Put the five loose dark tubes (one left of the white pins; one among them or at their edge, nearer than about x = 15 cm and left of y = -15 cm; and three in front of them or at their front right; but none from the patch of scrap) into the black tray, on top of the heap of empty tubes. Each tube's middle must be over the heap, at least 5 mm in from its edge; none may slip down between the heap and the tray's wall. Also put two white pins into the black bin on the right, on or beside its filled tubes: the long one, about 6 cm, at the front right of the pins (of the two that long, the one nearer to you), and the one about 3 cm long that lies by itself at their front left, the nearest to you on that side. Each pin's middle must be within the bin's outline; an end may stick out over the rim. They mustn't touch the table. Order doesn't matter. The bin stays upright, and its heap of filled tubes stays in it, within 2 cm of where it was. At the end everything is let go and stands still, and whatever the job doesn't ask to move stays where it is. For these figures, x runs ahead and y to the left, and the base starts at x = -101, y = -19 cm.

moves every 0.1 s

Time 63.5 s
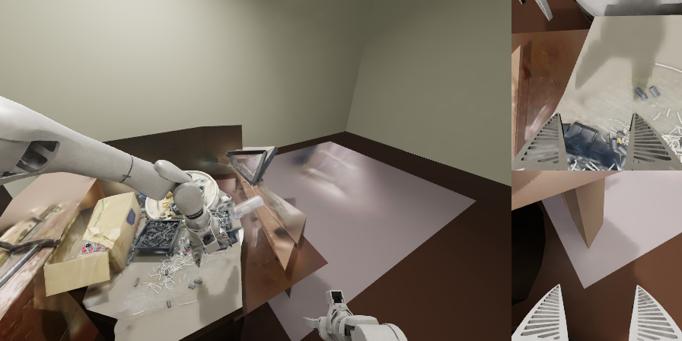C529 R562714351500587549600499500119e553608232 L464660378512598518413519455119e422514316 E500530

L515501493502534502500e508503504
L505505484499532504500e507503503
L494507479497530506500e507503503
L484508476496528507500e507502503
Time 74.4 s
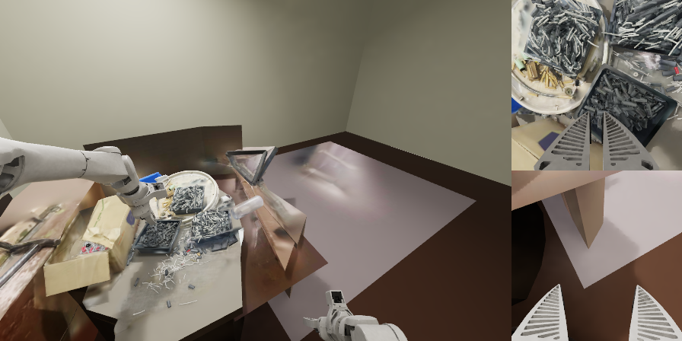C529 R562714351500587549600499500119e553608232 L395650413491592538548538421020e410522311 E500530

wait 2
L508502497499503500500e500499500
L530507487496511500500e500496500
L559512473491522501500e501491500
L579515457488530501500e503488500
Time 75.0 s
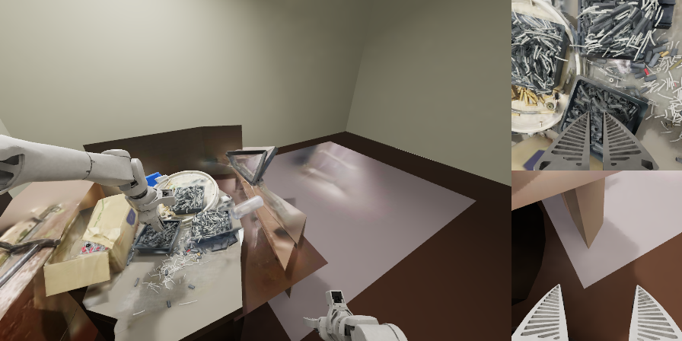C529 R562714351500587549600499500119e553608232 L409654404496595531530530409020e410520311 E500530

L586518439485535502500e503485500
L582515424484538502500e503484499
L569512416484537502500e503483499
L553506419486532503500e502484498
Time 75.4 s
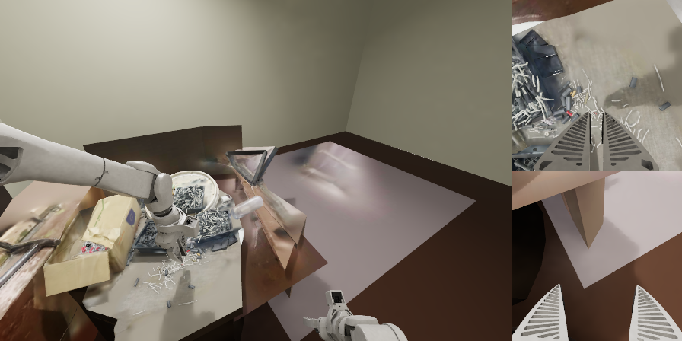C529 R562714351500587549600499500119e553608232 L436661372501600508480509402020e412515310 E500530

L537502433489525502500e502487498
L522500457493516501500e501492499
L510498483498507500500e501496499
L505499496
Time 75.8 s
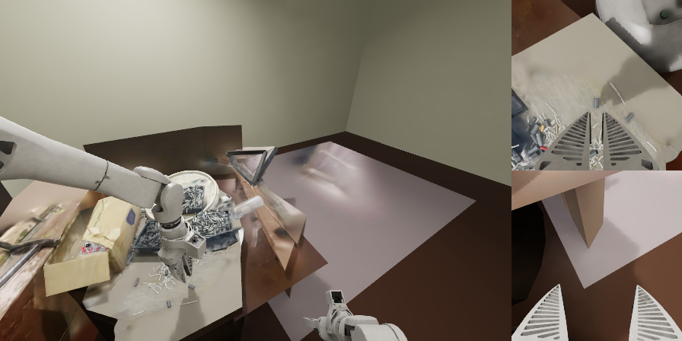C529 R562714351500587549600499500119e553608232 L443662357500600500462500407020e412512310 E500530

L503499500
L503500501
L503500501
L502500501
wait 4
L502504499
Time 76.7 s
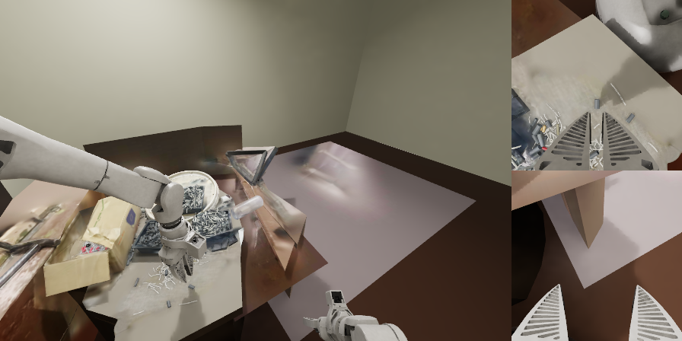C529 R562714351500587549600499500119e553608232 L444662357500600501462501408020e412512310 E500530

L504508498
L504509498
L502509499
L501508499
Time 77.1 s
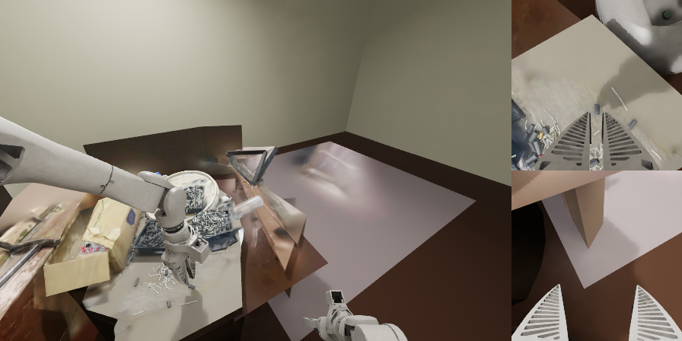C529 R562714351500587549600499500119e553608232 L445665356501600500461501408020e413514311 E500530

L501507499
L501506499
L501505499
L501505500
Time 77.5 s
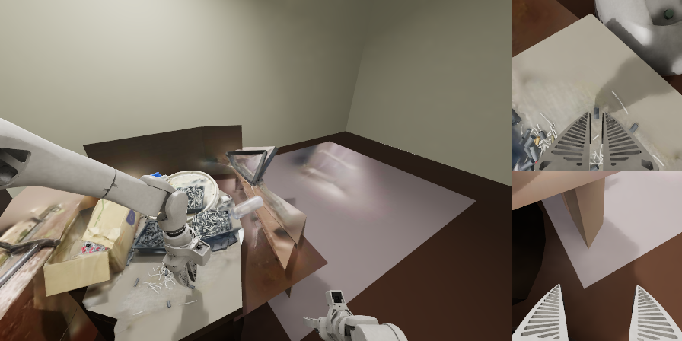C529 R562714351500587549600499500119e553608232 L446667355501600500462501408020e414515312 E500530

L501505500
L500504500
L500504500
L500503500
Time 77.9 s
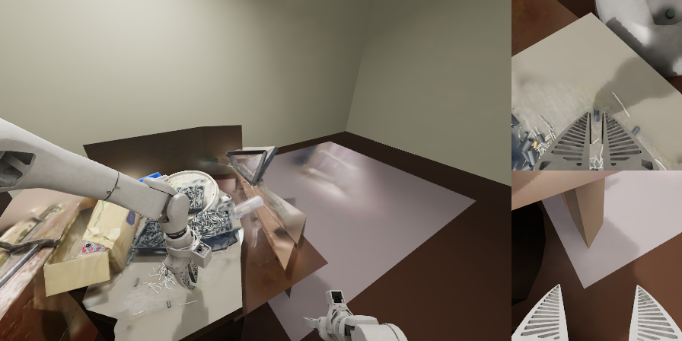C529 R562714351500587549600499500119e553608232 L447669355501600500462501408020e415516313 E500530

L500503500
L500502501
L500502501
L499502501
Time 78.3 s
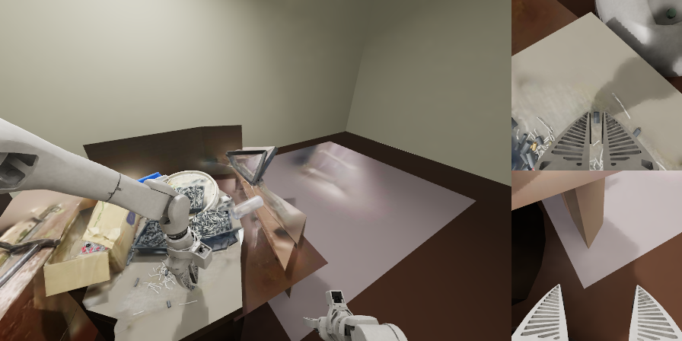C529 R562714351500587549600499500119e553608232 L447670355501600500462500408020e415517313 E500530

L499502500
L499502501
L499503501
L499503501
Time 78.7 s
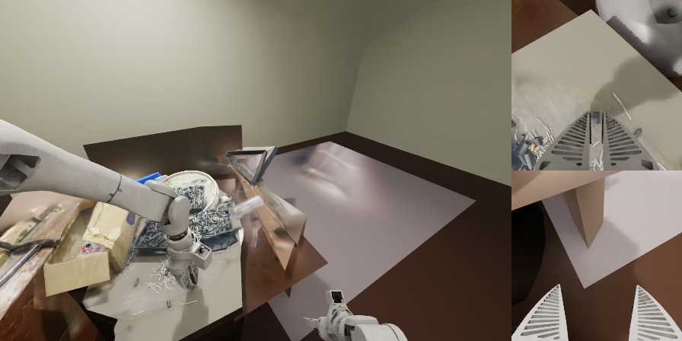C529 R562714351500587549600499500119e553608232 L447671355500600500462500408020e415518313 E500530

L500502500
L500501500
L500502501
L500502501
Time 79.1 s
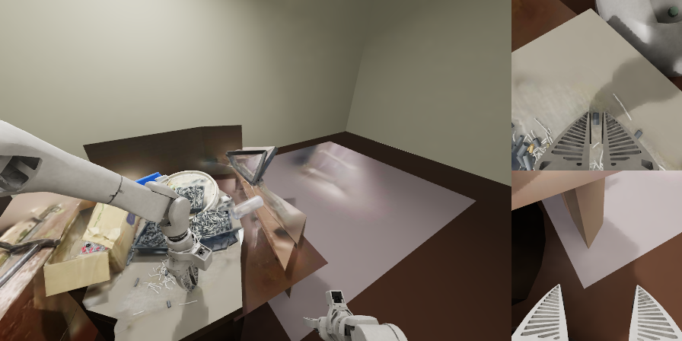C529 R562714351500587549600499500119e553608232 L447672355500600500462500408020e415518313 E500530

L499502501
hold
L500501500
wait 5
L500502501
hold
hold
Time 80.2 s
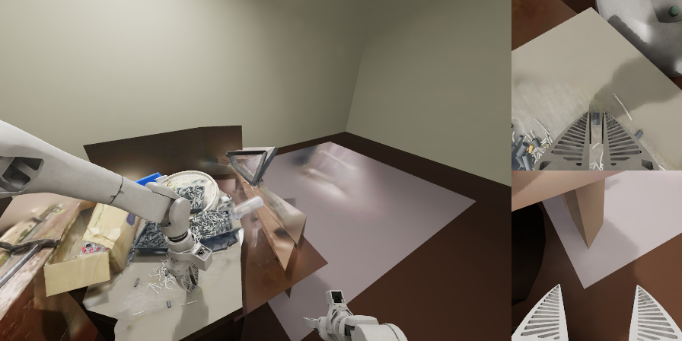C529 R562713352500587549600499500119e553608232 L447672355500600500462500408020e416519314 E500530

hold
hold
hold
hold
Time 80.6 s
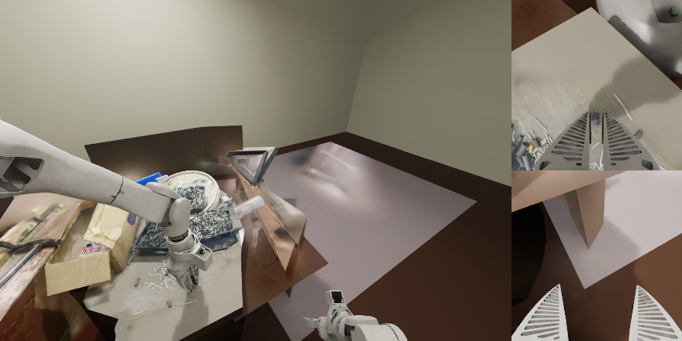C529 R562713352500587549600499500119e553608232 L447672356500600500462501408020e416519314 E500530

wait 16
L499501500500500500487
L499500500500500500487
L499501500
hold
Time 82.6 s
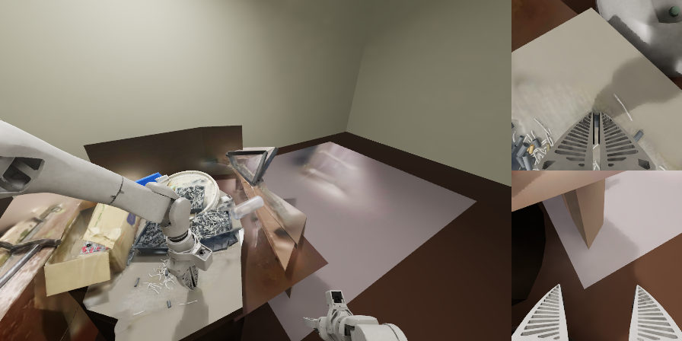C529 R562713352500587549600499500119e553608232 L447672356501600501462501408008e416518314 E500530

hold
hold
L499495500
L499489500
L500484500
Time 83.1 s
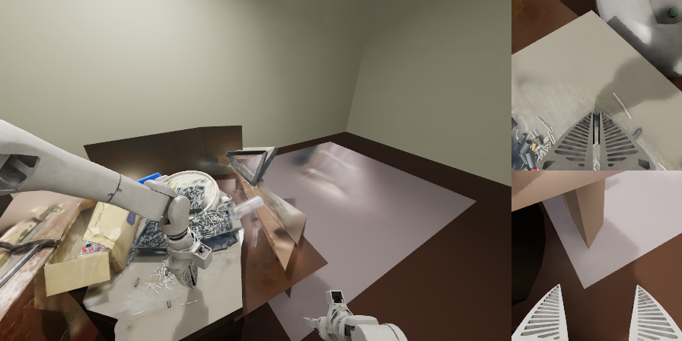C529 R562713352500587549600499500119e553608232 L447670356501600501462501408008e415517313 E500530

L500484499
L500484500
L499484499
L499483499
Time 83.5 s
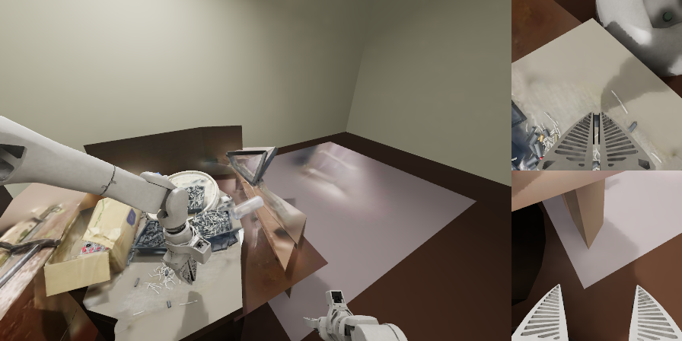C529 R562713352500587549600499500119e553608232 L447664356501600501461501408008e413513311 E500530

L500483499
L500488499
L500489499
L500487498
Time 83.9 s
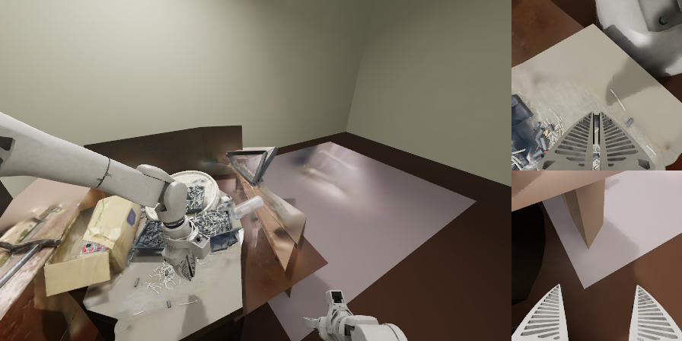C529 R562713352500587549600499500119e553608232 L447659356501600501462501408008e412509310 E500530

L500484499
L500484499
L500484499
L500484498
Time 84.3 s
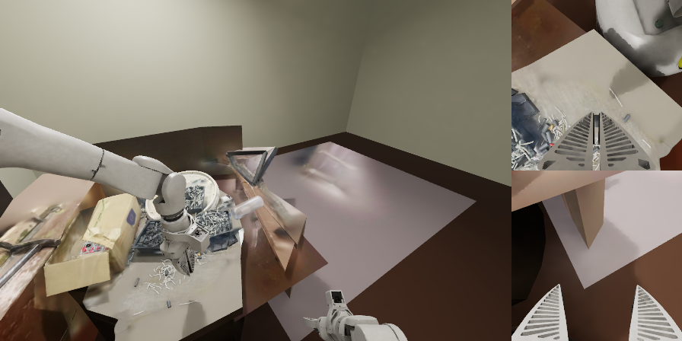C529 R562713352500587549600499500119e553608232 L447653356501600501461501408008e411506308 E500530

L500483498
L500483499
L500488499
L500492499
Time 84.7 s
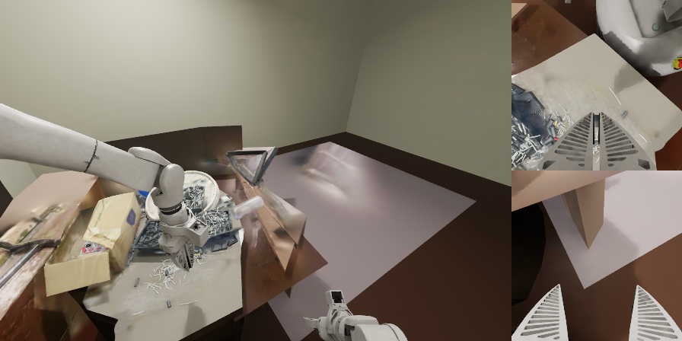C529 R562713352500587549600499500119e553608232 L447648356501600501462501408008e410503306 E500530

L500493497
L500495497
L500498498
L499499498
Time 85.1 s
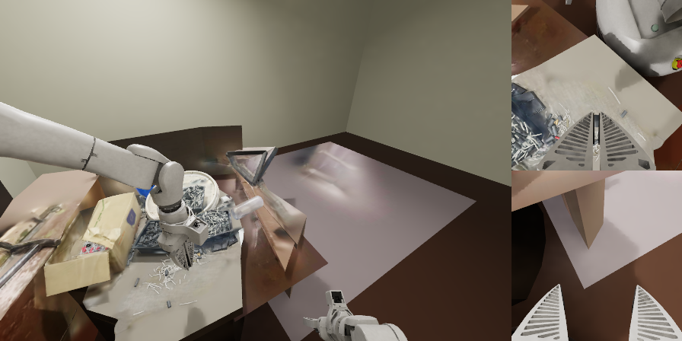C529 R562713352500587549600499500119e553608232 L447646356501600501462501408008e410502306 E500530

L499500498
L500500498
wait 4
L499500506500499500500e501501502
L496501522503493499500e502504503
L489503543507485497500e502508505
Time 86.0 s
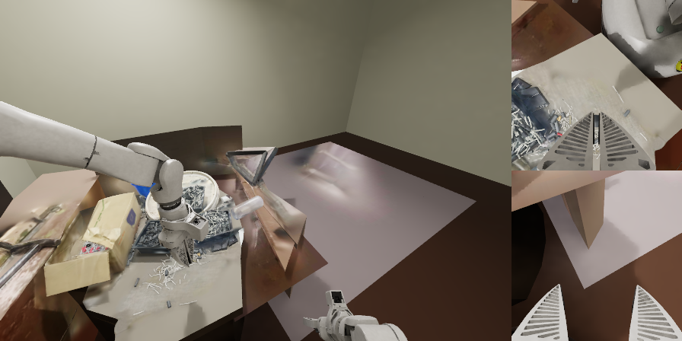C529 R562713352500587549600499500119e553608232 L446646361502600503468504405008e410503306 E500530

L480503562510478496500e503513507
L469502574512474497500e503516508
L456502578513471497500e504519509
L445501574513469497500e504520509
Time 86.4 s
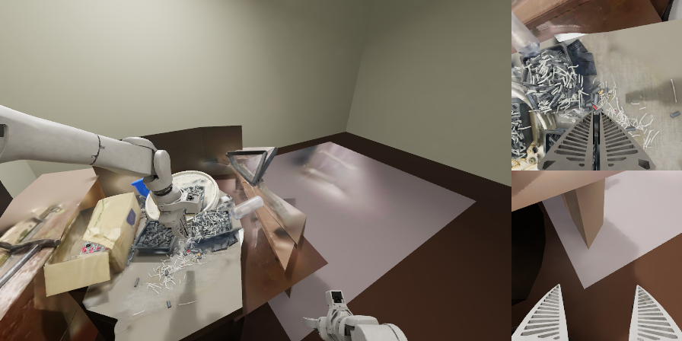C529 R562713352500587549600499500119e553608232 L434645391504598522506521402008e411509309 E500530

L437499566513469498500e503520508
L434499554512470499500e503519507
L437499539510474500500e503517505
L448499526507481501500e502514504
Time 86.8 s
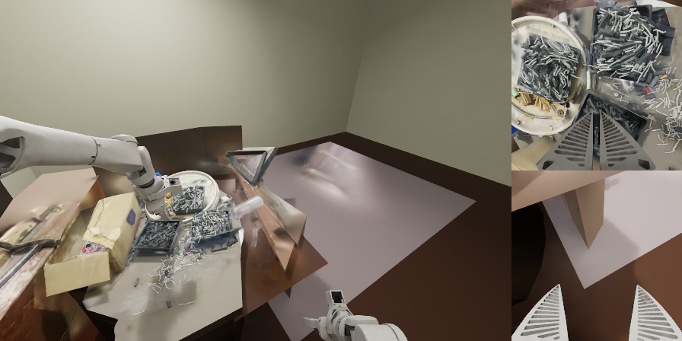C529 R562713352500587549600499500119e553608232 L411643412494593536542535417008e412515311 E500530

L467500515504488501500e502509503
L485502505502495500500e501505502
L495502502
L499500503
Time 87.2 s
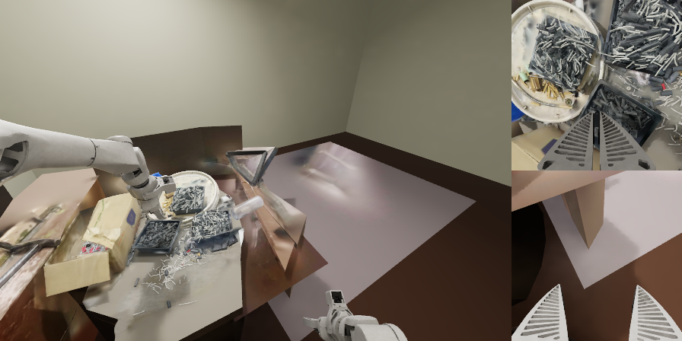C529 R562713352500587549600499500119e553608232 L405644414492592538548537421008e413516312 E500530

L499499503
L499500502
L499500502
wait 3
L500506500
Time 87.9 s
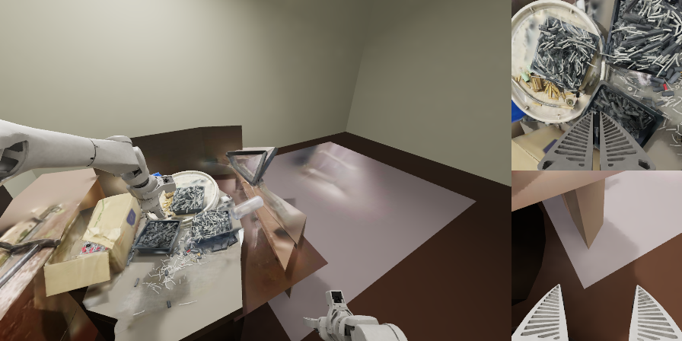C529 R562713352500587549600499500119e553608232 L404644414492592539548538421008e413517312 E500530

L500512500
L501517499
L502517500
L502517499
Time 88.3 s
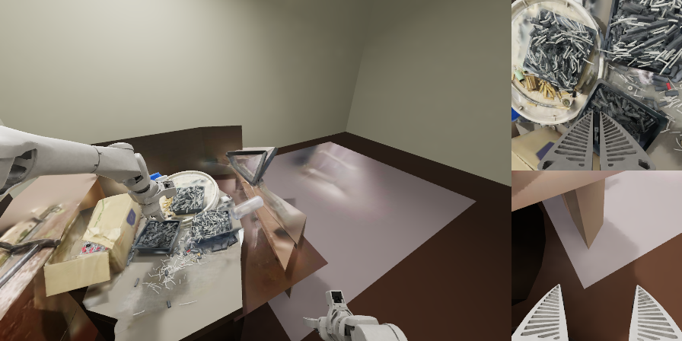C529 R562713352500587549600499500119e553608232 L404649414491592539548538421008e414520313 E500530

L501516499
L501517499
L502517500
L502512500
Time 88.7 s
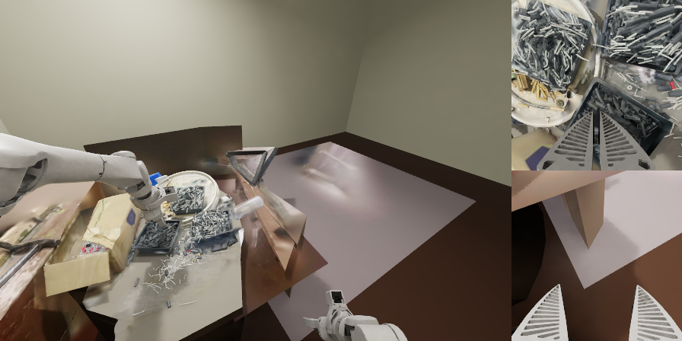C529 R562713352500587549600499500119e553608232 L404655414491592539548538421008e415524314 E500530

L502511500
L502512500
L502510499499500500513
L501506499499500500513
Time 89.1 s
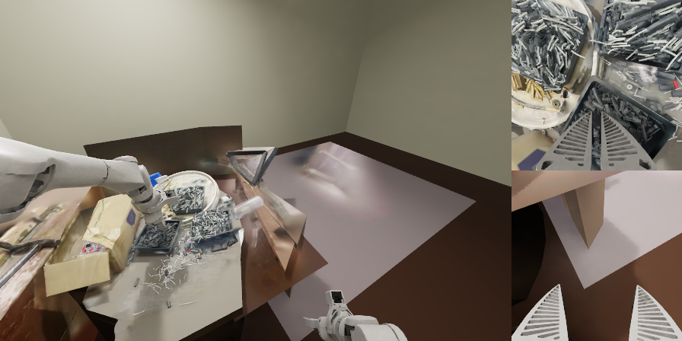C529 R562713352500587549600499500119e553608232 L404659414491592538548538421015e417527315 E500530

L502502500500500500508
L503500499
L503494499
L501488500
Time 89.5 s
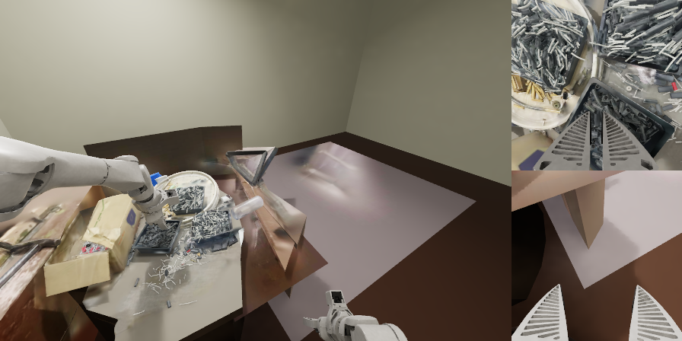C529 R562713352500587549600499500119e553608232 L405657415491592539548538421018e416526315 E500530

L500485500
L500486498
L500485498
L500485498
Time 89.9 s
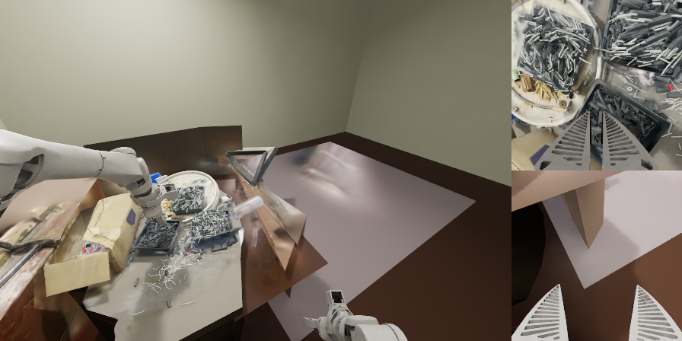C529 R562713352500587549600499500119e553608232 L405651415491592539549538421018e415522313 E500530

L500487499
L499488499
L499488499
L499493499
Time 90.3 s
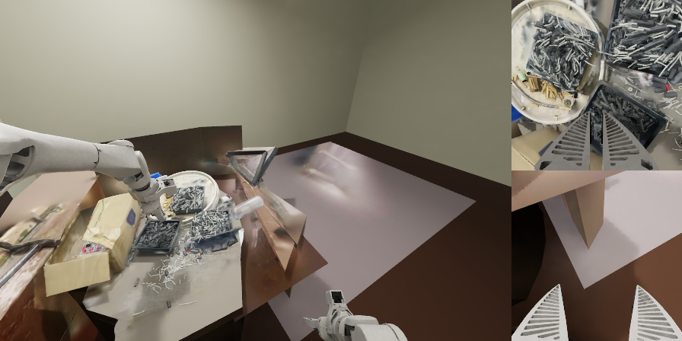C529 R562713352500587549600499500119e553608232 L405646415491592539549538421018e414518312 E500530

L499498499
L499501498
L500501498
L500501498
L499501498
hold
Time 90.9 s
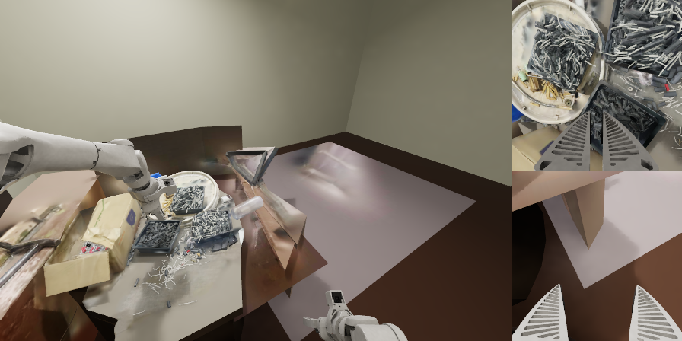C529 R562713352500587549600499500119e553608232 L404646415491592539548538421018e413518312 E500530

hold
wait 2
L505506487496502499500e499499499
L516520456488505498500e494497496
L528531421480509497500e489495493
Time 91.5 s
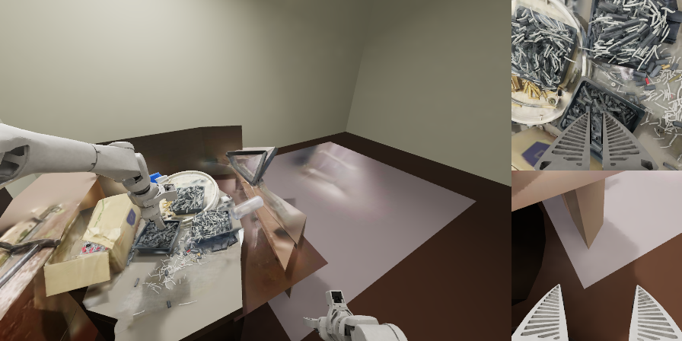C529 R562713352500587549600499500119e553608232 L409652402494596528544527415018e412517311 E500530

L532532398475510496500e486494490
L528522402477509496500e487495491
L518512433484506497500e491497493
L508503472493502499500e496499497
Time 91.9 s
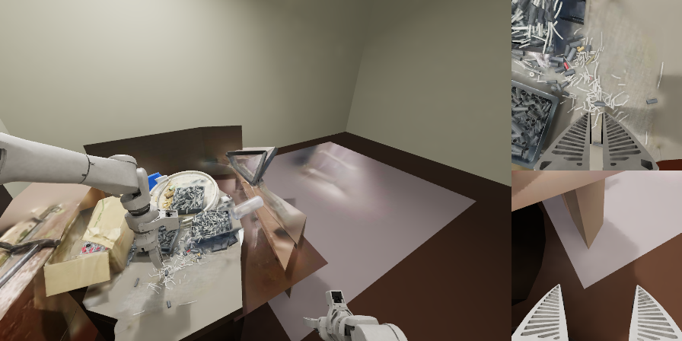C529 R562713352500587549600499500119e553608232 L417660369500600501535501407019e408516308 E500530

L502500495
hold
hold
hold
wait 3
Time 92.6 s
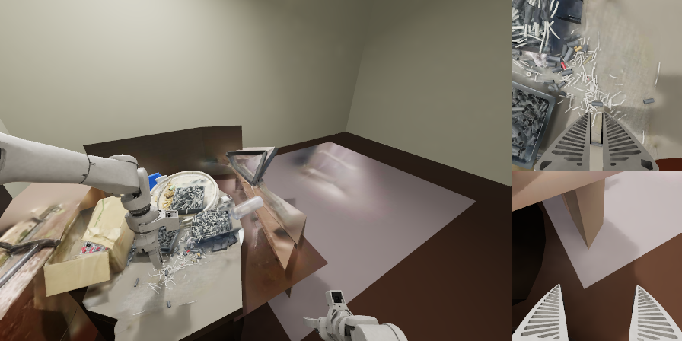C529 R562713352500587549600499500119e553608232 L418660368500600500536500407019e408516308 E500530

L502506500500502500512
L504512501500504500512
L505515502500504499507
L505515503501504499500
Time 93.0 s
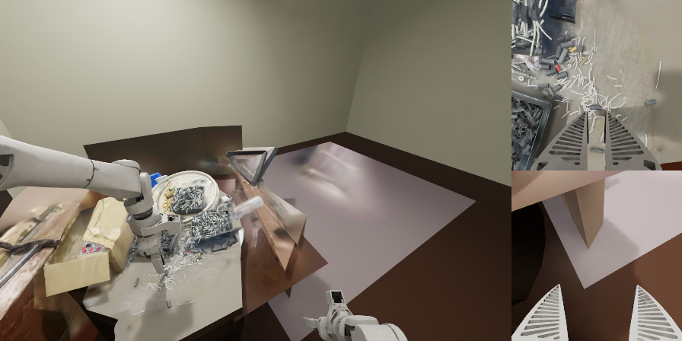C529 R562713352500587549600499500119e553608232 L419664368500600500532500405029e409518309 E500530

L505515503501505500500
L504510503500503500500
L503509503
L503510503
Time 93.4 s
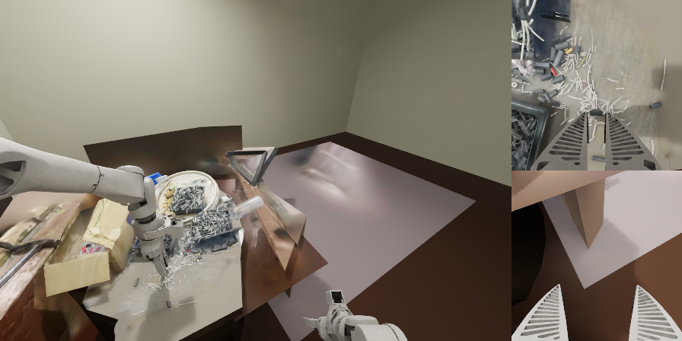C529 R562713352500587549600499500119e553608232 L420668368500600500528500404029e410521311 E500530

L503510501
L502507501
L502505502
L502503502
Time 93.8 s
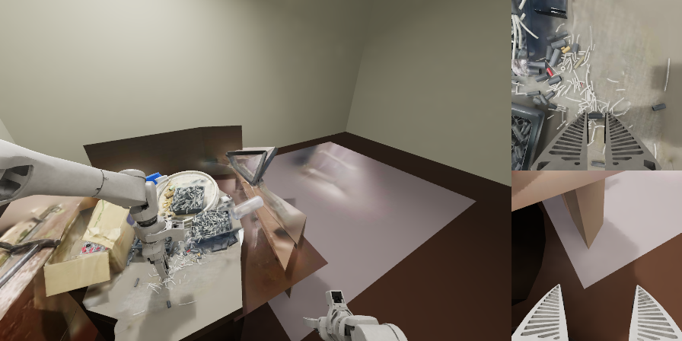C529 R562713352500587549600499500119e553608232 L420671368500600500528500404029e411523311 E500530

L502502502501500500488
L502501502501500500488
L502501500500500499494
hold
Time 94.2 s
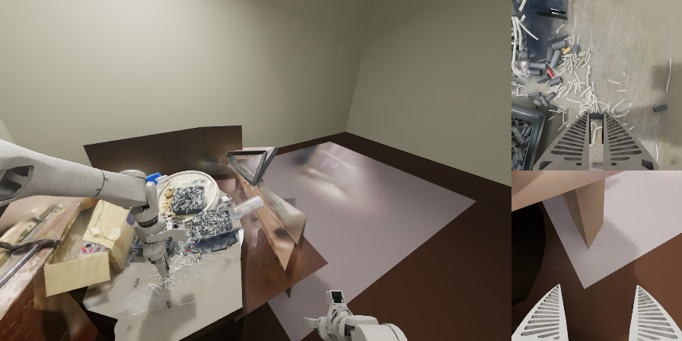C529 R562713352500587549600499500119e553608232 L421671369500600500528500404021e411523312 E500530

hold
hold
L500495500500500500507
L500488500
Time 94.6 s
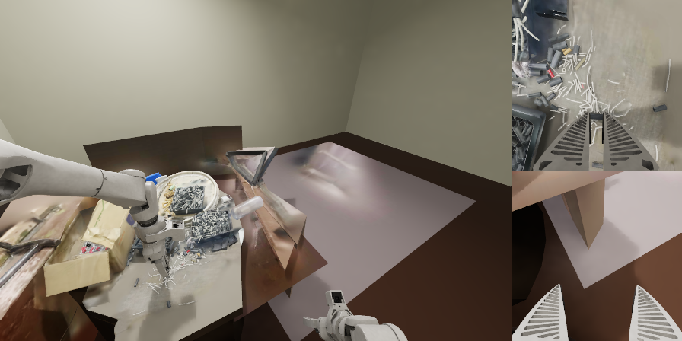C529 R562713352500587549600499500119e553608232 L421670369500600500528500404021e411522311 E500530

L501484500
L500484501
L499484501
L499484501
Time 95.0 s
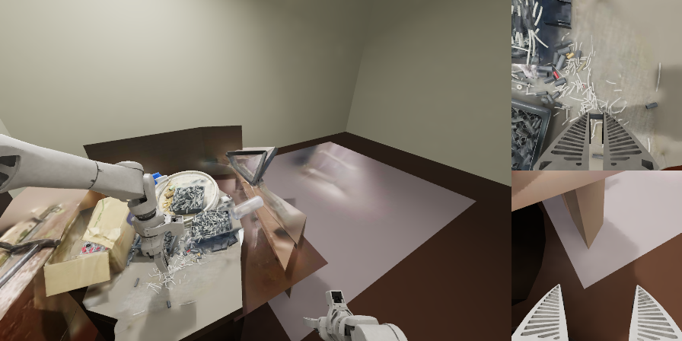C529 R562713352500587549600499500119e553608232 L421664369501600500528500404021e410518310 E500530

L499484501
L499484501
L499489501
L498492501
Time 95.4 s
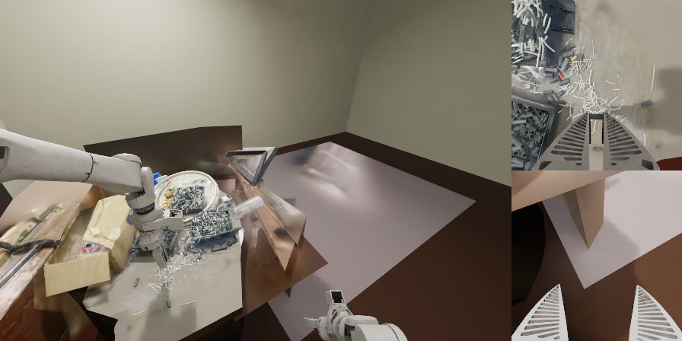C529 R562713352500587549600499500119e553608232 L421659369501600500528500404021e409515309 E500530

L498493499
L499495500
L499498500
hold
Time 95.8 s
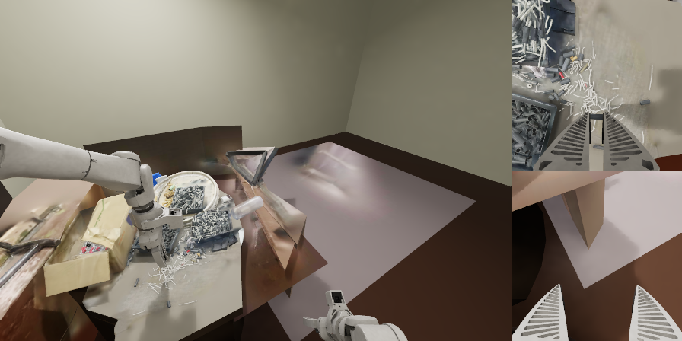C529 R562713352500587549600499500119e553608232 L421657369501600500528500404021e408514308 E500530

hold
L494500512503502502500e500501501
L483499542512508505500e500504501
L475496574521514508500e500508502
L477490586524518509500e500510502
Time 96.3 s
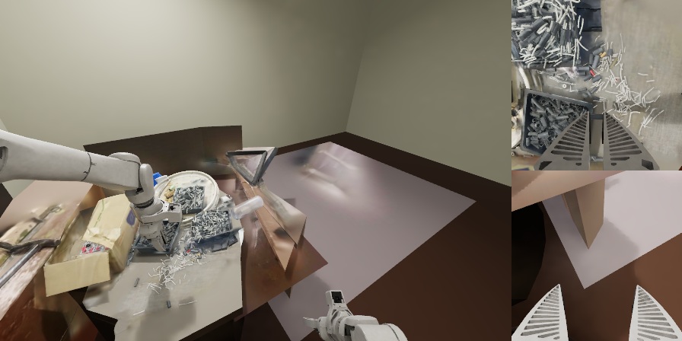C529 R562713352500587549600499500119e553608232 L414655389493598521513522403021e408515308 E500530

L484487575521517508500e500510502
L493490548514512506500e500507501
L498497519506505502500e500503501
L500500504
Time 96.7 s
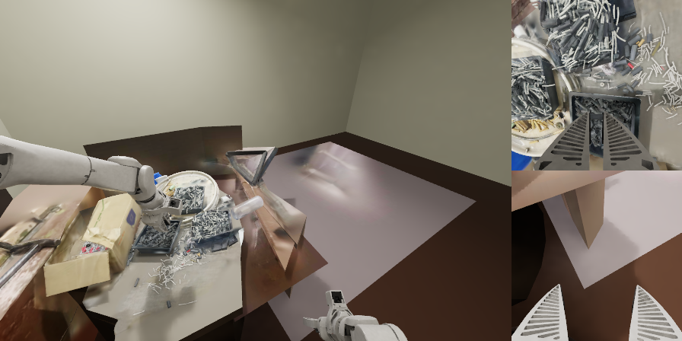C529 R562713352500587549600499500119e553608232 L411653405491592538498538407021e408518309 E500530

L500500502
L501499503
L501499502
L502500502
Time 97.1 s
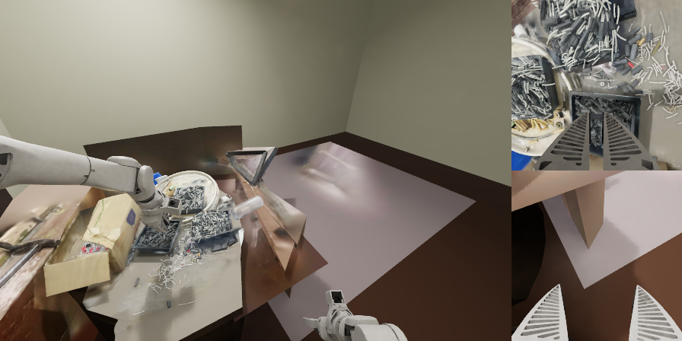C529 R562713352500587549600499500119e553608232 L410652406491592538499538407021e408518309 E500530

hold
hold
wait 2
L500506500
L500511500
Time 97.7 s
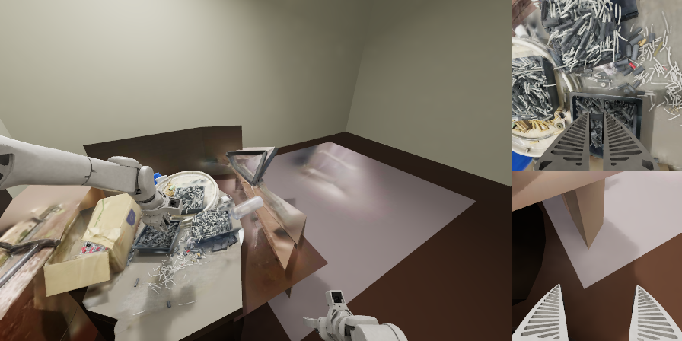C529 R562713352500587549600499500119e553608232 L411653406491592538499538408021e409519309 E500530

L500514499
L500513499
L500512499
L500509499
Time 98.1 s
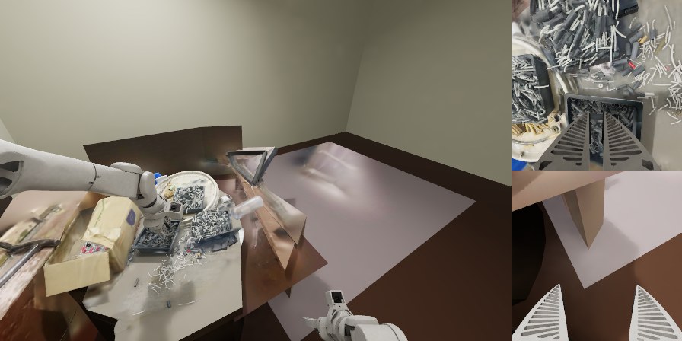C529 R562713352500587549600499500119e553608232 L411658406491592538499538408021e410521310 E500530

L500505499500501500514
L500503499500500500505
L499501499
L498501499
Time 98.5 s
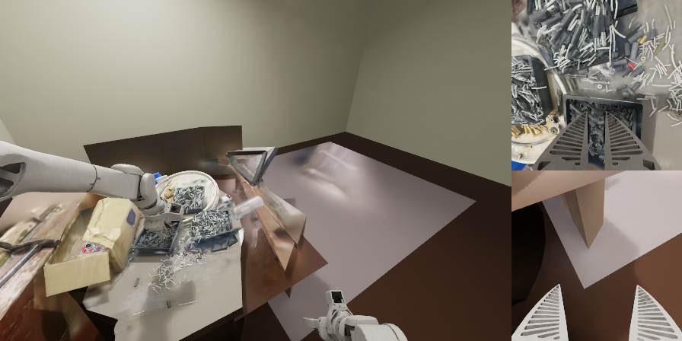C529 R562713352500587549600499500119e553608232 L411658406492592538498538408026e410522310 E500530

L499495499
L499491499
L499487499499500501494
L498486499499500501494
